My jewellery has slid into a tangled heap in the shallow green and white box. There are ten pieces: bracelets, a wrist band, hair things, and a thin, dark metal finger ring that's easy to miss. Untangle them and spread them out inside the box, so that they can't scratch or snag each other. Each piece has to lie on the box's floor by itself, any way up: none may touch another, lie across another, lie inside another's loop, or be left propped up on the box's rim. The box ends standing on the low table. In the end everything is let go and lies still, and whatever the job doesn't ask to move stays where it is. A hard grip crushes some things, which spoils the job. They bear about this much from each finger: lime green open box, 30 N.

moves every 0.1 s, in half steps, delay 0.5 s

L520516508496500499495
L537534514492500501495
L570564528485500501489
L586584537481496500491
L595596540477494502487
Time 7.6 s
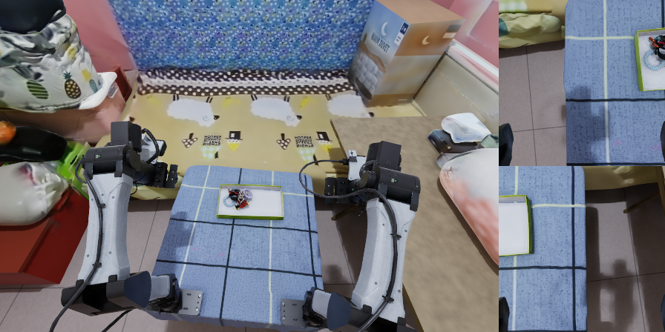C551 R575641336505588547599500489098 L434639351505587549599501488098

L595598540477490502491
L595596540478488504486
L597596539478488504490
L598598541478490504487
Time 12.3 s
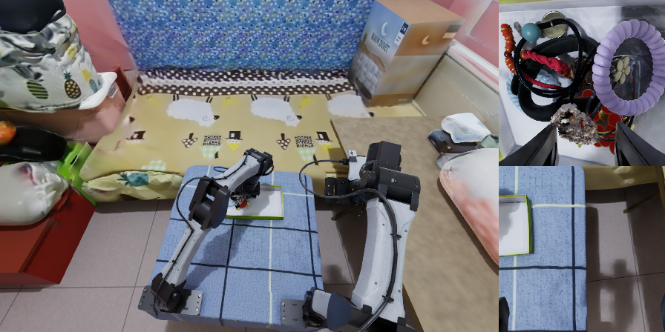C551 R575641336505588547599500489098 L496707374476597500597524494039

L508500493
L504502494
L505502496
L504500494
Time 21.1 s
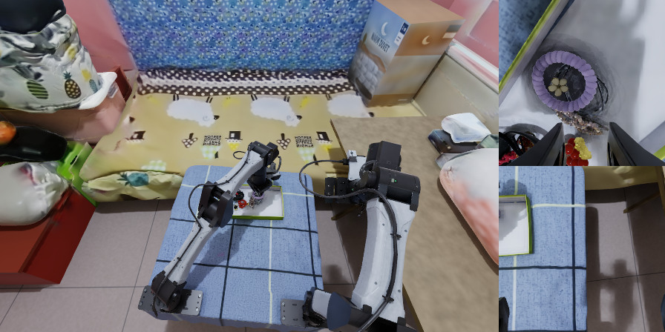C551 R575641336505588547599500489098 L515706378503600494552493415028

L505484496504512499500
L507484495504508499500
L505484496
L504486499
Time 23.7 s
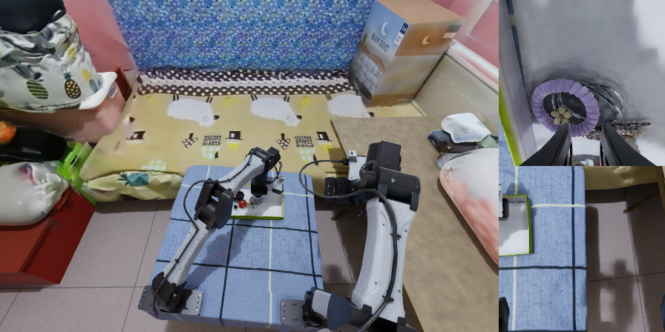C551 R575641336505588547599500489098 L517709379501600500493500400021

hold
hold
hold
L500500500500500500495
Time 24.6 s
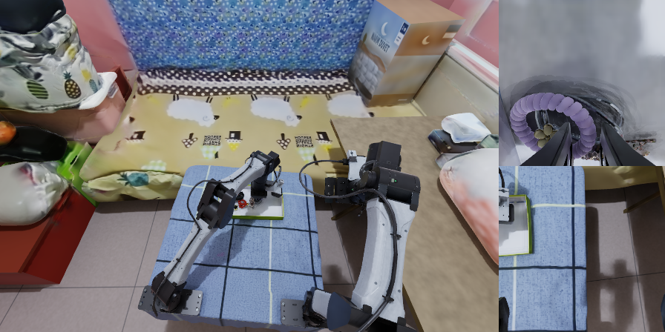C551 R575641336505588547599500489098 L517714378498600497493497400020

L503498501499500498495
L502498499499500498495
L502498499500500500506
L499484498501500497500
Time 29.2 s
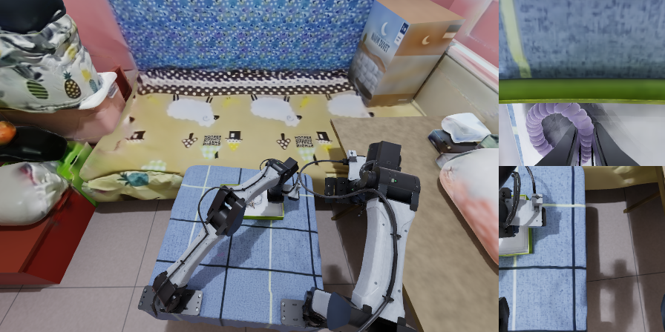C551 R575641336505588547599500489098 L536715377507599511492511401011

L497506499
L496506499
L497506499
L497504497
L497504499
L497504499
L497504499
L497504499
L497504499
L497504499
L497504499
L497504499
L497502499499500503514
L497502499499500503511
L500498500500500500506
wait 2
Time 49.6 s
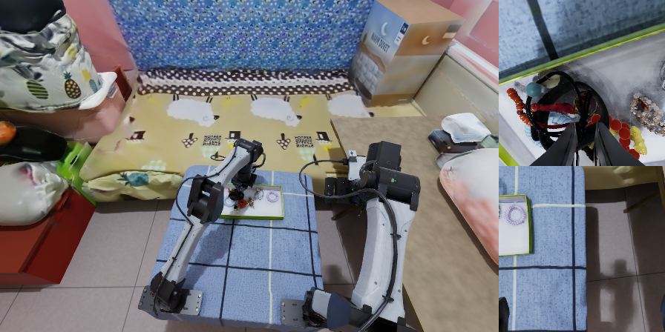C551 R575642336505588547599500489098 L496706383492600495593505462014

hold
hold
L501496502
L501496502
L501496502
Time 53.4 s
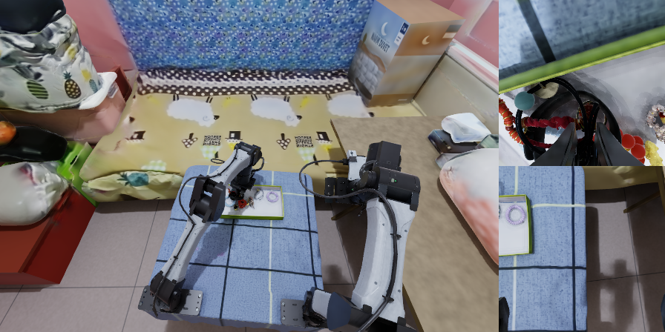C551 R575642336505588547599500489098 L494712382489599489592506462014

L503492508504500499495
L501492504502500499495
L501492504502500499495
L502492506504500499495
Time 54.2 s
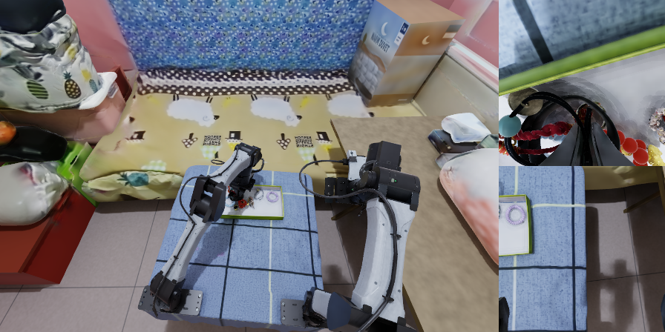C551 R575642336505588547599500489098 L494713381488599488592506462008

L509418497516500492500
L509430497514500493500
L507452495509500495500
L505466492
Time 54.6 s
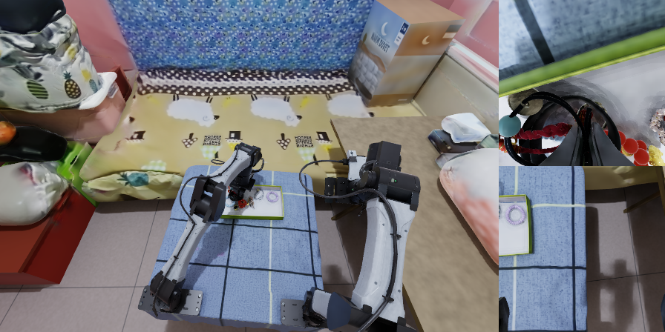C551 R575642336505588547599500489098 L494713381488599488592506462008

L505470492
L505470492
L504470494
L506474498505500496500
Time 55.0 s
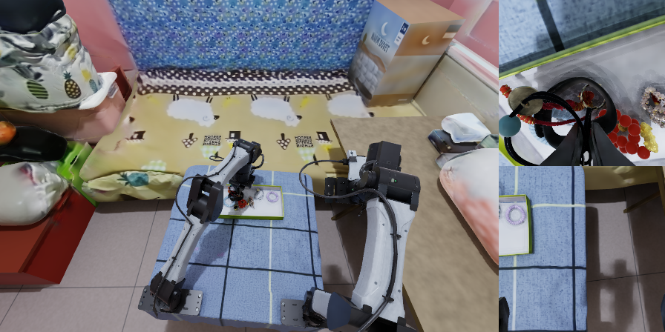C551 R575642336505588547599500489098 L494706382490599492592506462008

L506484498
L506498498
L505506496
L503506497
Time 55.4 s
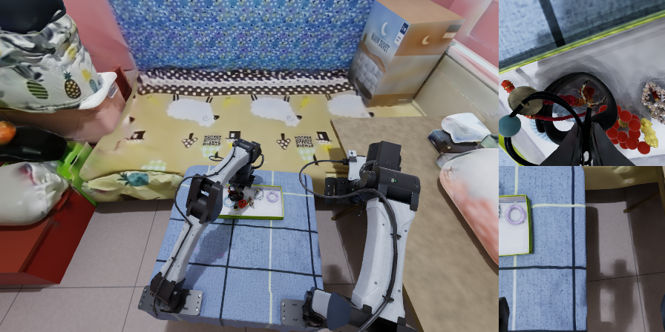C551 R575642336505588547599500489098 L494705381490599492592506462008

L504506499
L502504499
hold
hold
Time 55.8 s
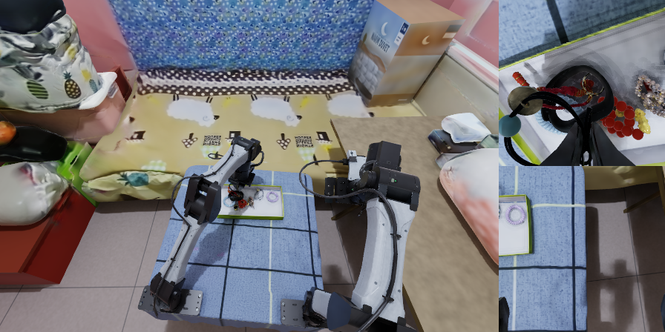C551 R575642336505588547599500489098 L494702381492600495593506463008

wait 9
L526502490499472496500
L553502481497444492500
L580504473497418486500
L590512465495402485500
L591520463492392484500
L591520465492386484500
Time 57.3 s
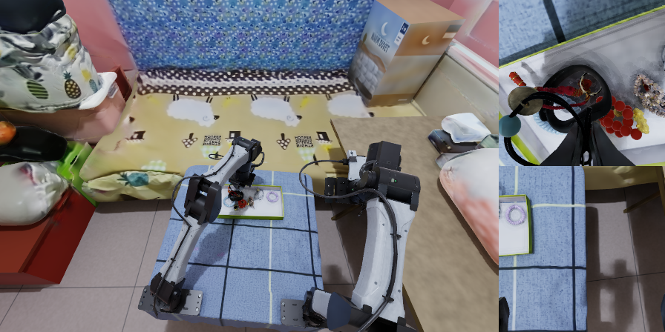C551 R575642336505588547599500489098 L495702381492600495593506464008

L589526464487384488500
L584532455480384492500
L585536459480384492500
L587542464481384490500
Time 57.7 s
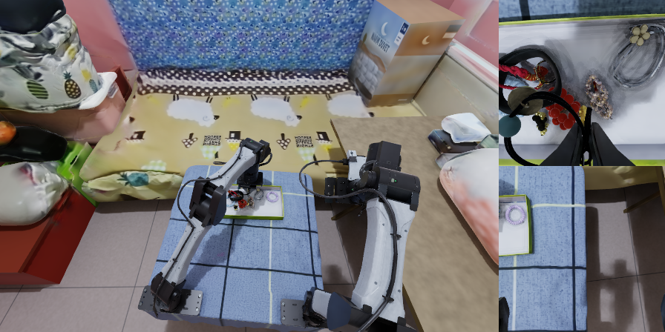C551 R575642336505588547599500489098 L506700376500600495600500498008

L568552469481402494500
L544566469478420499500
L516576479481446505500
L498588484481468511500
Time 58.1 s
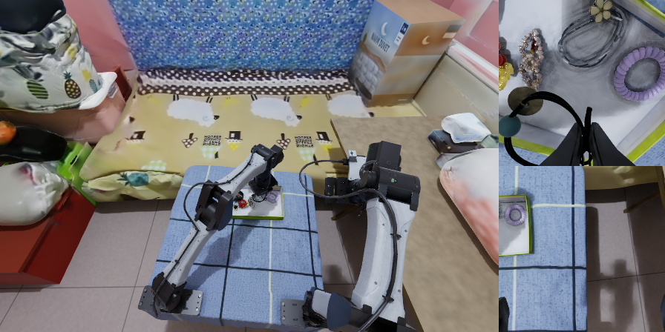C551 R575642336505588547599500489098 L521702370510599497587493549008

L487572488483482512500
L488552491488490509500
L492528495493496505500
L494516496
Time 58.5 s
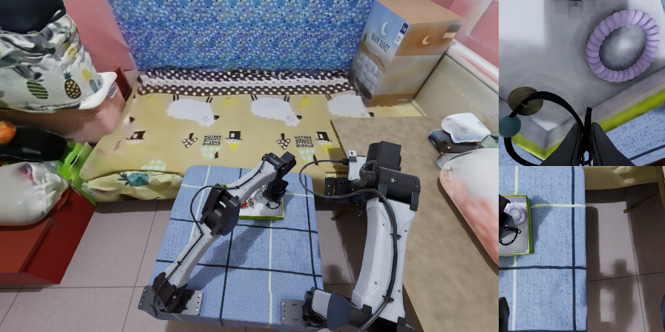C551 R575642336505588547599500489098 L535706366518598500556489582008

L494518496
L494518496
L494516496
L494516496
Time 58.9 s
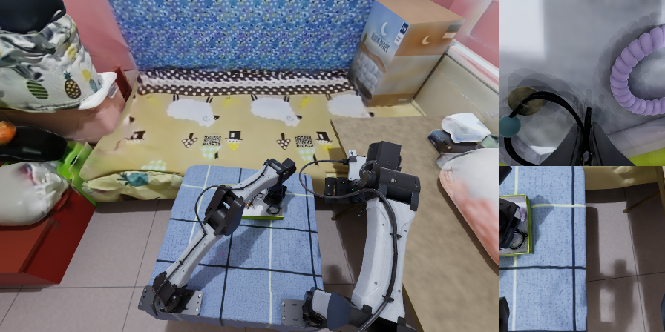C551 R575642336505588547599500489098 L535714365515599496548496588008

L495514498
L495510498
L497504499
L497506499
L497506499
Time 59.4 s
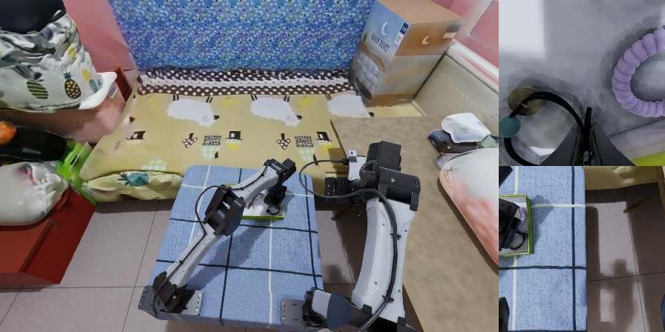C551 R575642336505588547599500489098 L535714365515599496548497588008

L497504499
L499504498
L499504498
L499504498
L497504499
L497504499
L497504497
L499504498
L497504499
L497504499
L499504498
L499504498498500501514
L499504498498500501509
hold
L501496502
L501496502
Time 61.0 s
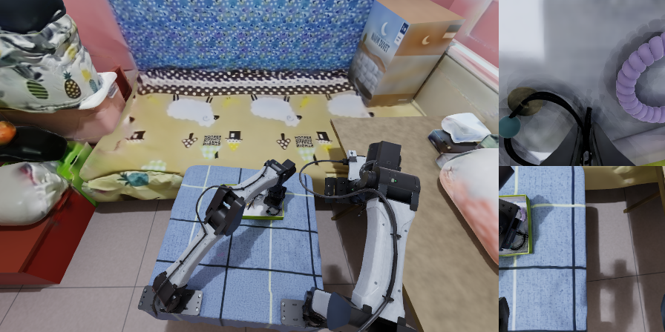C551 R575642336505588547599500489098 L535715364514599495548498588008

L501496502
L501496502
L500470500503500497500
L500442500506500494500
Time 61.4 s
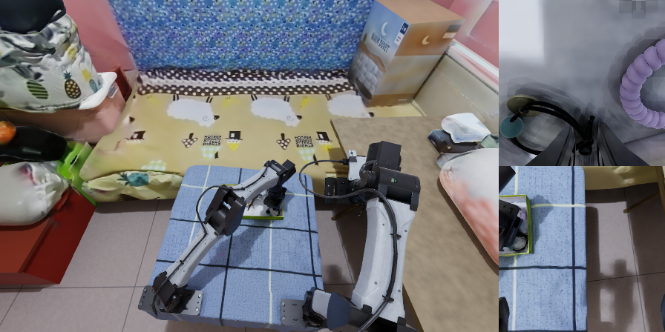C551 R575642336505588547599500489098 L534716364514599494548498588017

L489420504508500493500
L477396508510500492500
L439396533514502497500
L401402557517502500500
L367416574518504504500
L350432578519506510500
L350438573519510512500
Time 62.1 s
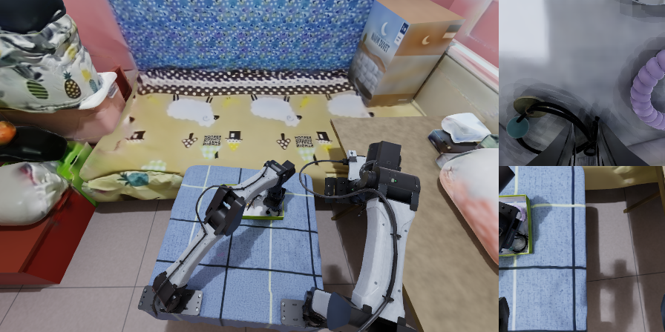C551 R575642336505588547599500489098 L533716362512599492548501588017

L355438569520512514500
L383434557521512511500
L406434551522512509500
L445436535521510505500
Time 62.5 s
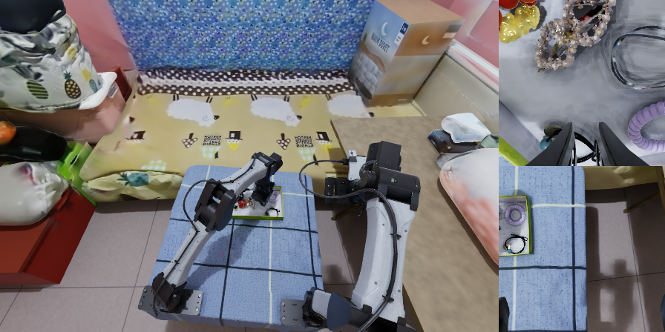C551 R575642336505588547599500489098 L517710368509599491546504589017

L473438525518508502500
L488438519517506500500
L492438518516504498500
L493438522518504498500
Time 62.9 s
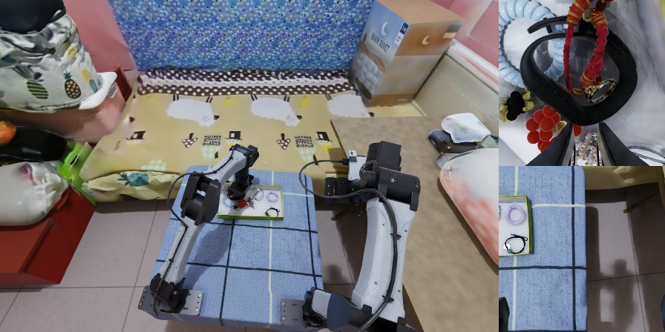C551 R575642336505588547599500489098 L496710376501600492547507588017

L493440522518502498500
L494442519518502498500
L495456517514500497500
L497476510508500499500
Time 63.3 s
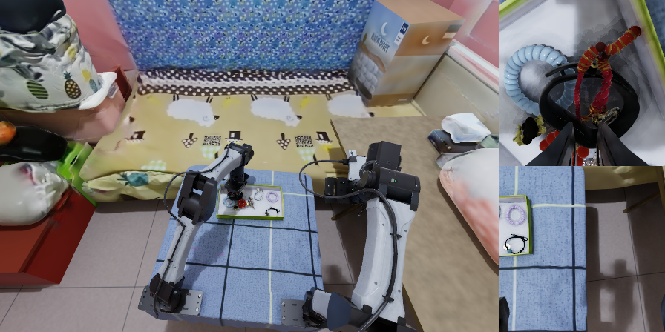C551 R575642336505588547599500489098 L491710377499600492550508586017

L498498505
L501504504
L501506502
L501504502
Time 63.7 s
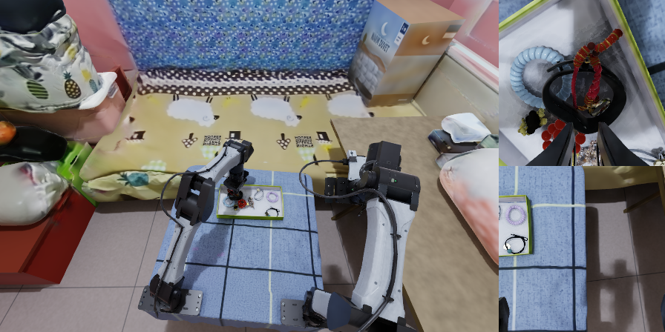C551 R575642336505588547599500489098 L491704379499600498551502586017

L503504501
L502504499
L503504501
L503504501
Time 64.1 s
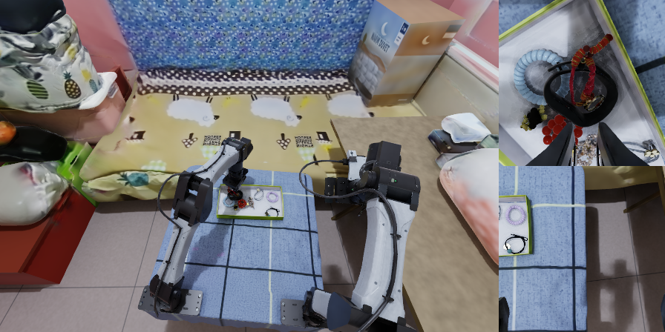C551 R575642336505588547599500489098 L490701380499600500551500586017

L500504500
L503504501
L500506500
L500506500
L499506498
L499506498
L499506498
L499506498
L497528503507518514500
L494550506517536528500
L489564500513536531500
L486556486506530528500
L490544489504520518500
L488542491500512513500
L491528488499508509500
L495518487498506507500
L496516484496504506500
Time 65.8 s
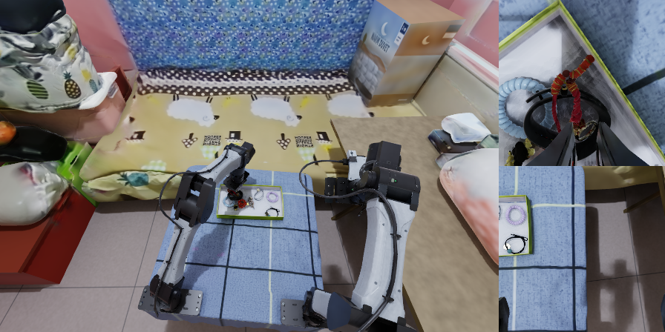C551 R575642336505588547599500489098 L489708383492599509561497579017

L499512485496504506500
L499512485496504506500
L500512487498504505500
L500512487497504503500
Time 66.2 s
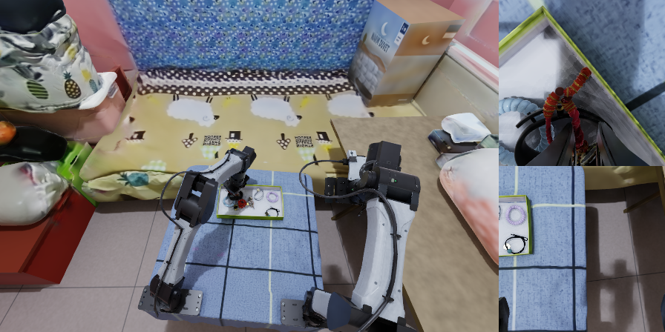C551 R575642336505588547599500489098 L488712384489599512565498576017

L500510487
L502504493
L503502497
L503502497
L503502497
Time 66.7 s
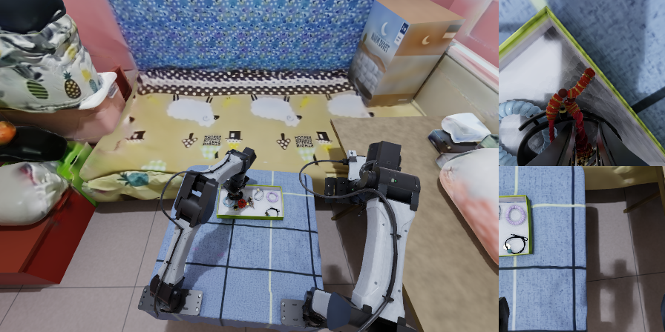C551 R575642336505588547599500489098 L488713383487598512566499575017

L503502497
L503500497
L503500497497500499495
L503500497497500499495
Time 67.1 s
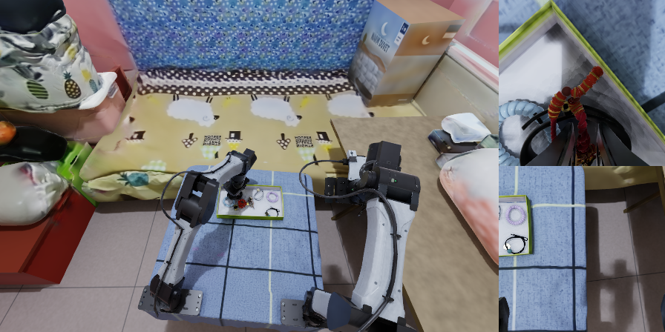C551 R575642336505588547599500489098 L487714383486598511566501575017

L501500497499500498494
L501500502499498498495
L501498502500498500495
L501496504502498499495
L503494508502498499495
L502496506502500499495
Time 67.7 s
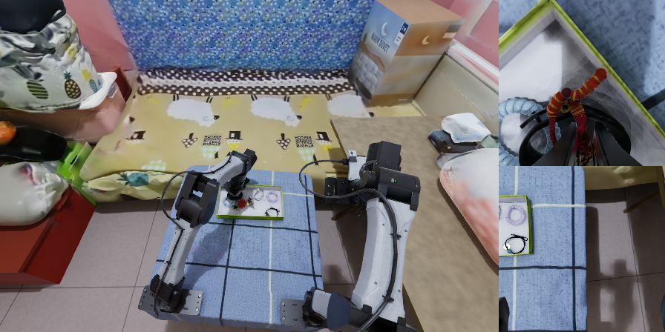C551 R575642336505588547599500489098 L488714382486598511567501575011

L503496508504500499506
L496490508
L489484504
L486472503
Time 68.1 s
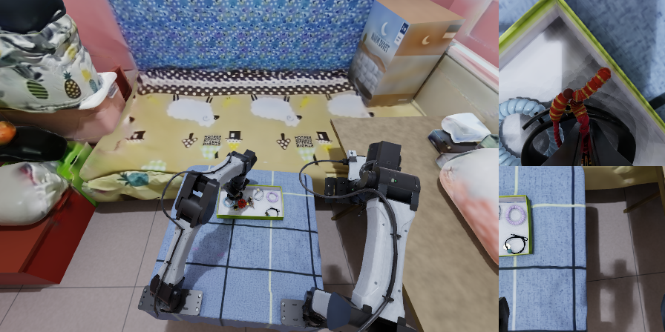C551 R575642336505588547599500489098 L488715382486598511567501575006

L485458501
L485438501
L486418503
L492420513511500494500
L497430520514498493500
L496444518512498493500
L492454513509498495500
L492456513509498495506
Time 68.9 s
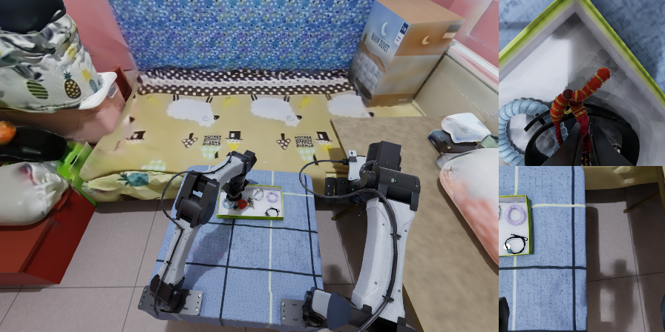C551 R575642336505588547599500489098 L486714379484598507567506574006

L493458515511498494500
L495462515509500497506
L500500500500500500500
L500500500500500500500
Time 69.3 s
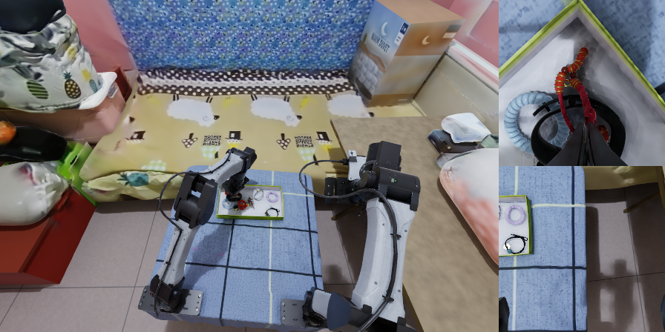C551 R575642336505588547599500489098 L487710380485599508567505574002

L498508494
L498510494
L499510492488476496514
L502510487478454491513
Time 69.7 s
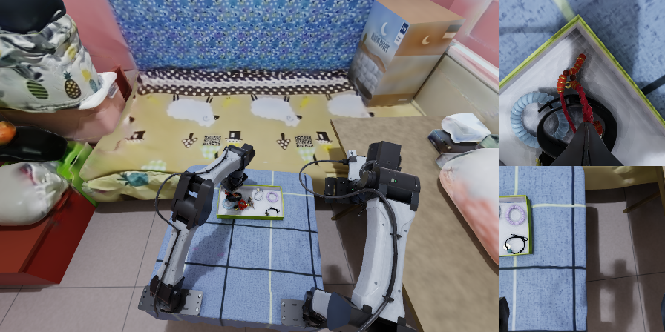C551 R575642336505588547599500489098 L486705381487599511567501575000

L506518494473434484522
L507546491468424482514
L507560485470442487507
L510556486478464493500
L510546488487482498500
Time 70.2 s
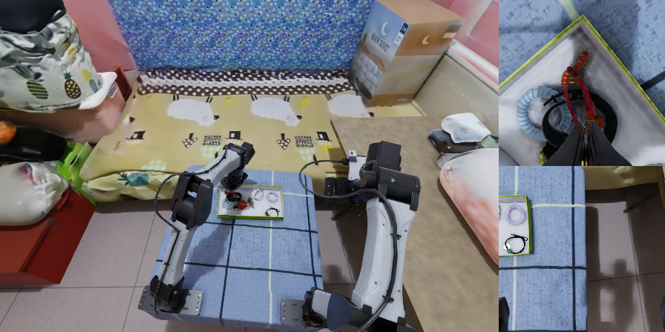C551 R575642336505588547599500489098 L486702380488599509564501577009

L507544491488490502500
L505544490488494502500
L503544490489496504500
L502540489489496504500
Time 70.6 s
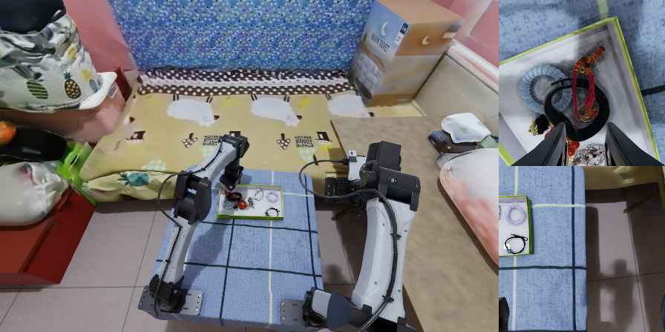C551 R575642336505588547599500489098 L486700380496600497538505592027

L501528491492498503500
L502512495
L501504496
L501502497
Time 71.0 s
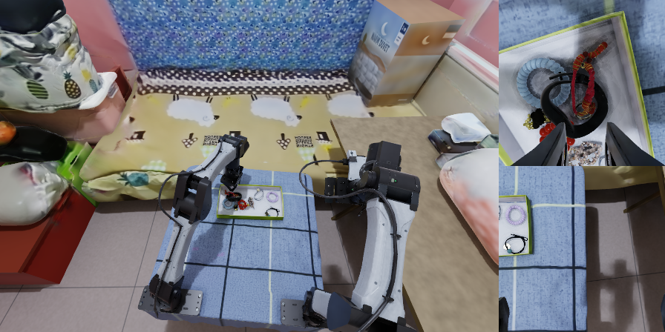C551 R575642336505588547599500489098 L487701380497600495534506594027

L499502498
hold
hold
hold
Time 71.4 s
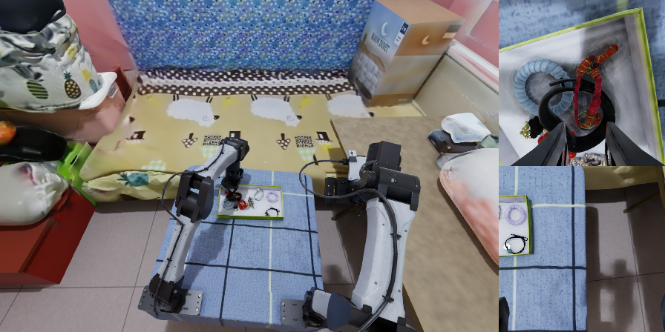C551 R575642336505588547599500489098 L487705379496600491532510594027

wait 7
L496512499
L494522500
L493528498
L494524500
L494520500
L496520499
L496518499
L496516499
L496510499
L496504499
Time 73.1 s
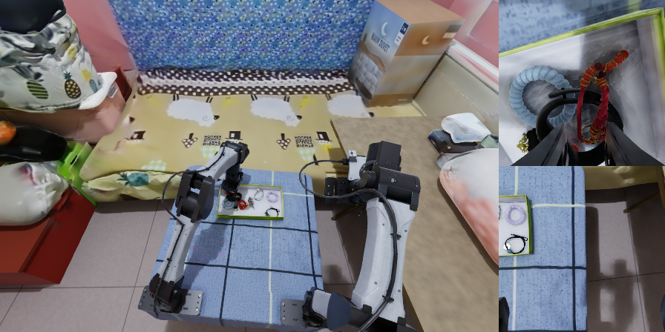C551 R575642336505588547599500489098 L486710378496599490532511594027

L496504499
L496504499
L496504499
L496502499
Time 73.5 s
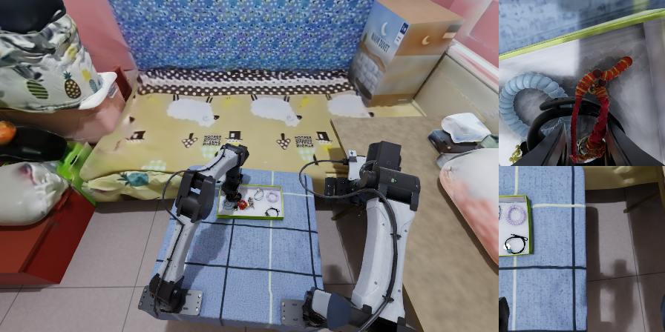C551 R575642336505588547599500489098 L486713378496599490532511594027

L496502499
L496502499
L496502499
L496502499
L496500499
L496500499
L496500499500500500495
L496500499500500500495
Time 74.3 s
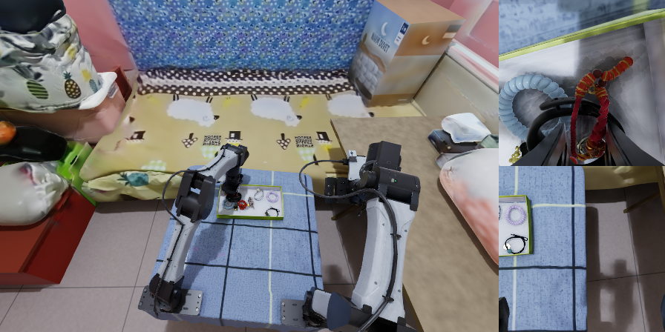C551 R575642336505588547599500489098 L486713378496599490532511594027

L496498499500500500493
L496498499500500500493
L496496499500500500493
L496496501500500500493
L498494501502500499494
L499494503502500499495
L499492503502500499495
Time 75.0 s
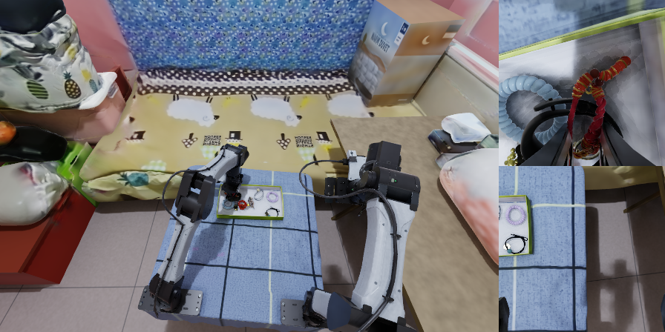C551 R575642336505588547599500489098 L486713378496599491532510594019

L499492504502500499495
L499492504502500499495
L499474504502500499506
L499458504
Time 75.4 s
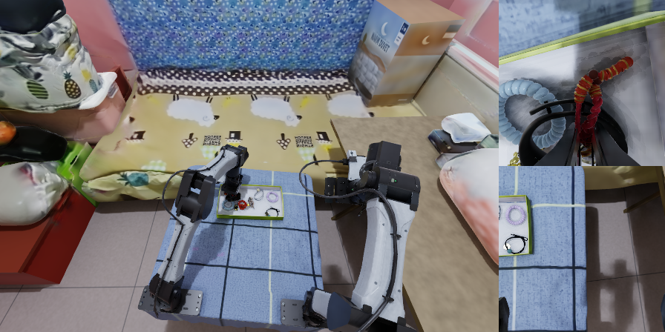C551 R575642336505588547599500489098 L486714378496599490532511594011

L502440510
L507428521511500496500
L510444522511500496500
L509462518509500497500
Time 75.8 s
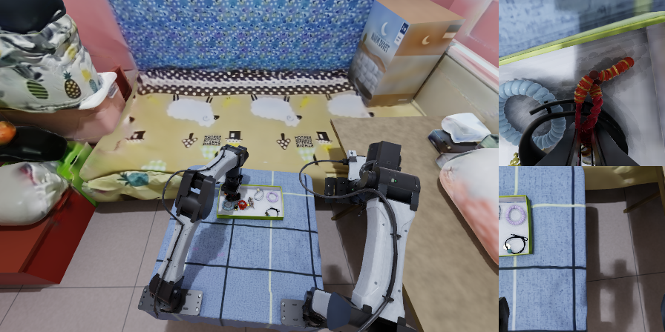C551 R575642336505588547599500489098 L486714377496599489533512594010

L509472518509500497500
L507478514509500497500
L507480512508500497500
L507480512508500497500
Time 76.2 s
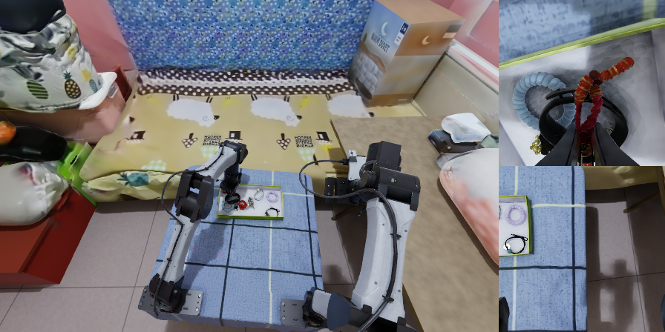C551 R575642336505588547599500489098 L485708376494599487532514594010

L507480512508500497500
L505486509
L501490504
L501492502
